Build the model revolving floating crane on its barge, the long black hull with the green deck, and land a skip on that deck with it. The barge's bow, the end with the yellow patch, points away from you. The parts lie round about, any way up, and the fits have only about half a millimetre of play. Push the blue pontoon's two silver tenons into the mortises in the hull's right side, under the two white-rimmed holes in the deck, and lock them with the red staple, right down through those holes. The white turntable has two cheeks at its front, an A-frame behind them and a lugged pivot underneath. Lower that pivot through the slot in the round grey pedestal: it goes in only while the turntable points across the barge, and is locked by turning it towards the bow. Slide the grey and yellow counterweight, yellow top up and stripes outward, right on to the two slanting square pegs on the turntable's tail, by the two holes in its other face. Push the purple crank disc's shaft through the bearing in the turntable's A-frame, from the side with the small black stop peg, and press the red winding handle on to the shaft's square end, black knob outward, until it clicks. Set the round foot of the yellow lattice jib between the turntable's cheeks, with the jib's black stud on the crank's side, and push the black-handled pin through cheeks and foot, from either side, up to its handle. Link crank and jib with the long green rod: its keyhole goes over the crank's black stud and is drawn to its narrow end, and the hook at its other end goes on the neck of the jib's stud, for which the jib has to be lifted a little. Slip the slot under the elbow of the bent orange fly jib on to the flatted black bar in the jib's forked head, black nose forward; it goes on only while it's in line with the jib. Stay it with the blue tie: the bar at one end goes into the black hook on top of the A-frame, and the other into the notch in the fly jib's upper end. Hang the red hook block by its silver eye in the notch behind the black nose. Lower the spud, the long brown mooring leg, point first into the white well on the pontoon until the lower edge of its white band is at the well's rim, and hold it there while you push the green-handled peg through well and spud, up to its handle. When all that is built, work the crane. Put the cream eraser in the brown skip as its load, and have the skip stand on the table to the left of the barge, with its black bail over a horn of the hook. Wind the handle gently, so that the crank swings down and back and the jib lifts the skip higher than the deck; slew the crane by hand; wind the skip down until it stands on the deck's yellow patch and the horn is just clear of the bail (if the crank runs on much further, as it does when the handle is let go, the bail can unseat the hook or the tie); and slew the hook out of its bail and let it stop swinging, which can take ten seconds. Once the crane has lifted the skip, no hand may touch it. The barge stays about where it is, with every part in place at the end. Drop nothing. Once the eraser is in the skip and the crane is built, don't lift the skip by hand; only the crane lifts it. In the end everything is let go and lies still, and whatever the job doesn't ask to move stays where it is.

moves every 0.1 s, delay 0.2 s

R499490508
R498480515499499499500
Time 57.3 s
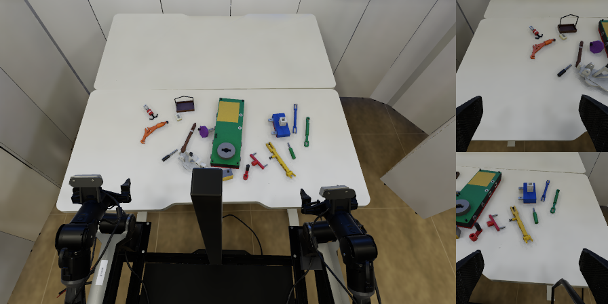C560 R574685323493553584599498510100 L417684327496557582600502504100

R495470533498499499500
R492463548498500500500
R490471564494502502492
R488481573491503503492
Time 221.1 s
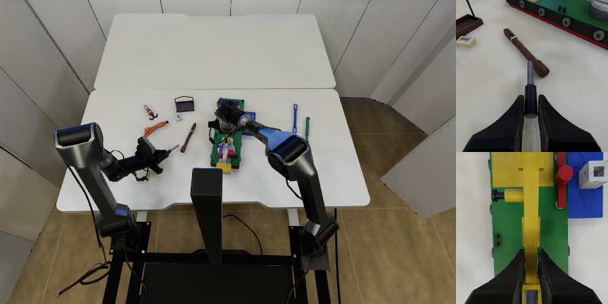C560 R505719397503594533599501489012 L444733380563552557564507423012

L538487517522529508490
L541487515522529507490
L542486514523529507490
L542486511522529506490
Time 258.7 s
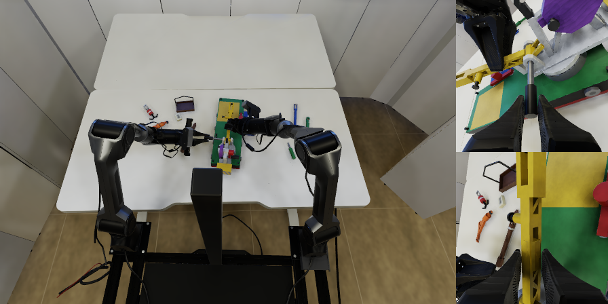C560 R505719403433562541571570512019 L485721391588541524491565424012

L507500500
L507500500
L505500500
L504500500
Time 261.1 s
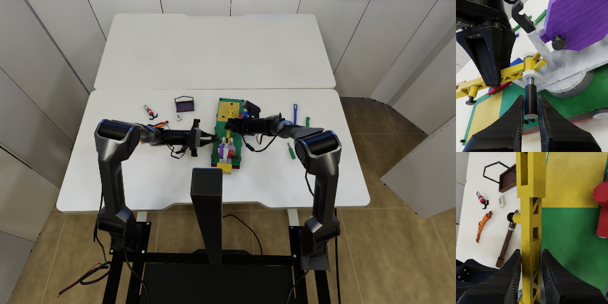C560 R505719403433562541571569512019 L492721390588540524491565424012

L506500500
L507500499
L508500499
L510500499
L509500499
L500500500
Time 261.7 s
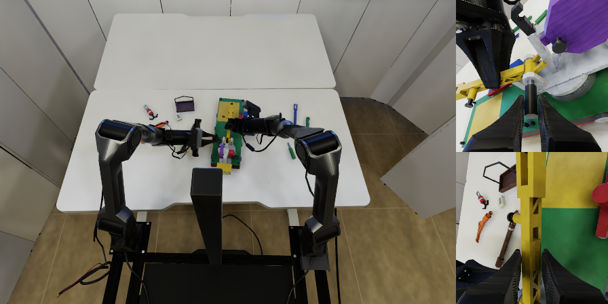C560 R506719403433562541571569512019 L493721390588541524491565424012

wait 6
L502499499500502500490
L503499499
L503499499
L503499499
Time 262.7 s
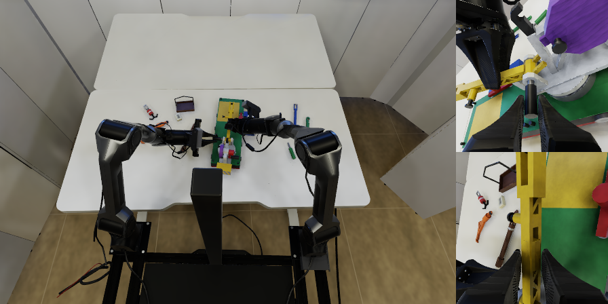C560 R506719403433562542571569512019 L494721390588541524490565425012

L503499499
L504499499
L504499499
L504499499
L504499499
L504499499
L503499499
L503499499
L504499499
L504499499
L504499499497500500490
L504499499494500500490
L504499499491500501490
L504499500490500501490
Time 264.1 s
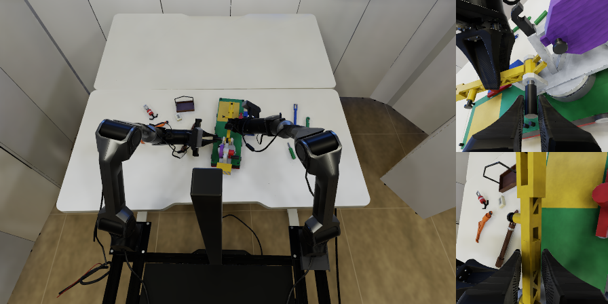C560 R506719403433562542571569512019 L494721390588541523490564424012

L503499500489500501490
L503500500489500501490
L502499500490500501490
L503499500490500501490
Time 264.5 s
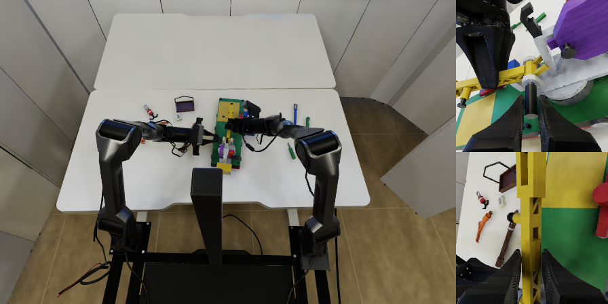C560 R506719403433562542571569512019 L494721390588545518489554416012

L502499500490500501490
L503499500489500501490
L503499500489500501490
L503499500490500501490
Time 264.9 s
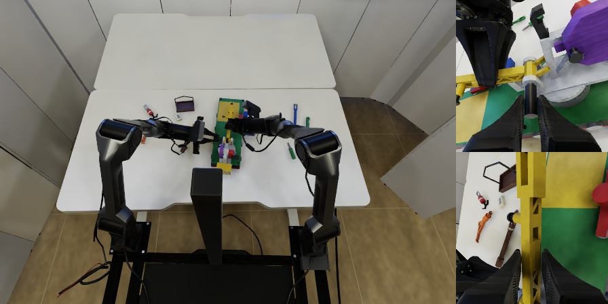C560 R506719403433562542571569512019 L495721390587548513489545411012

L503499500493500500490
L502499500497500500490
L502499500
L502499501
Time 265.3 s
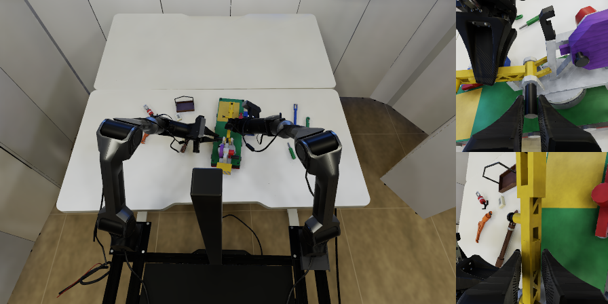C560 R506719403433562542571569512019 L495721390586550508488536407012

L502499501
L502499500
L502499500
L502499500
R500500501 L504499500503500499490
R502501501499501501490 L505499499507500499490
R502501501 L505499499509500499490
R502501501498501501490 L505499499510500499490
R502502501497501501490 L504499499511500499490
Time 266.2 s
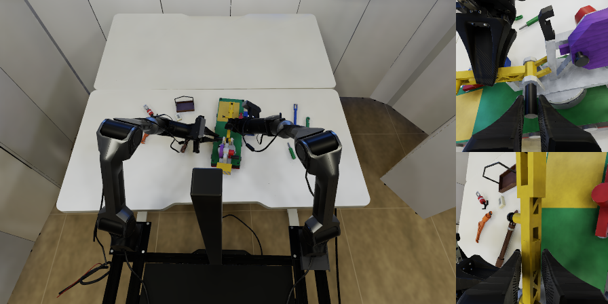C560 R506719403433562542571569512019 L495721390586549509488538408012

R502502501497501501490 L504499498511500499490
R502502501 L504499498508499500490
R501501502 L504499498504499500490
L504499498
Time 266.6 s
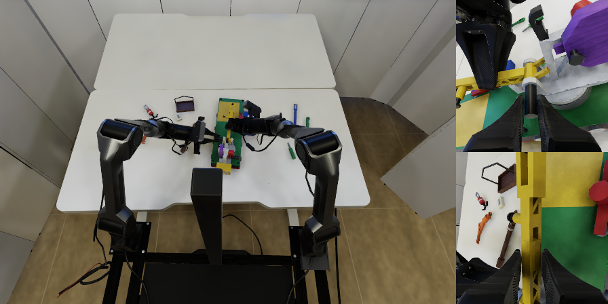C560 R506719403433562541571570509019 L495721390588546514488549414012

L503499498
L503499498
L504499498
L504499498
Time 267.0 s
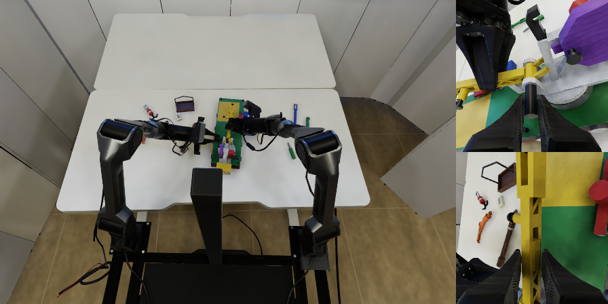C560 R506719403433562540570570509019 L495721390588546515488551415012

L503499498
R500500500500500500518 L502499499500500500514
R500500500500500500518 L501500501500500500512
R504497498500500499512 L495497500500499500509
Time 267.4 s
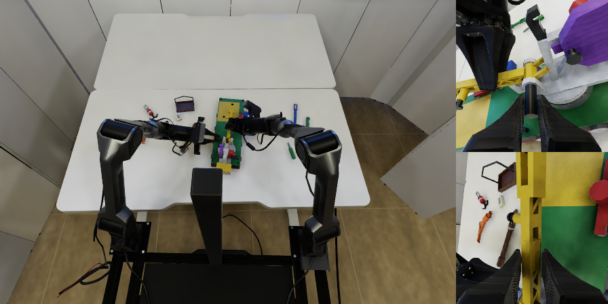C560 R506719403432562540570571509021 L496721390588546515488551415013

R510496498 L488495500
R512495498 L486495499
R512496496 L485494497
R513497496 L486492497
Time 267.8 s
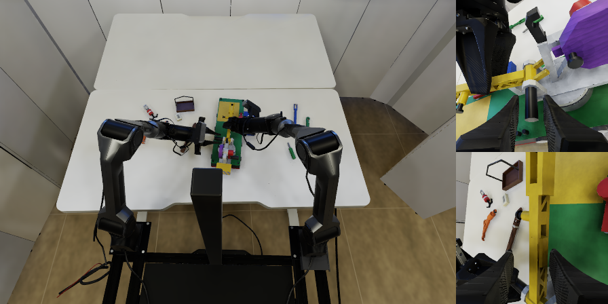C560 R505718402431561539569572509035 L496721390587546515488551415023

R514498496 L487491496
R514499497 L488491495
R514499497 L488491495
R512500497 L489492495
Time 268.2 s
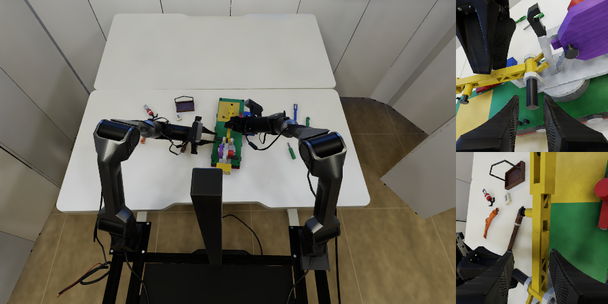C560 R507715401431561539569572510036 L492720390587547516488551415023

R510501498 L492493496
R509503499 L494495496
R508504500 L495495496
R508504500 L495495497
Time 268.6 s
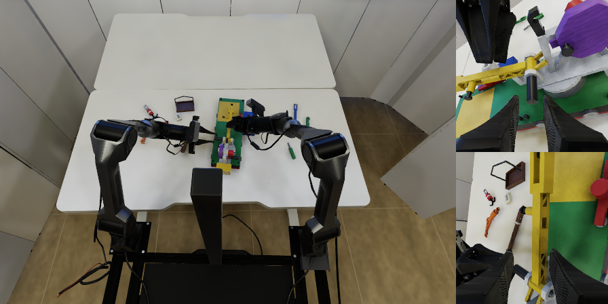C560 R508714400431561539569572510036 L491719390587547516488551415024

R507504500 L496495497
R507504500 L497496498
R506503501 L498498498
R505502502
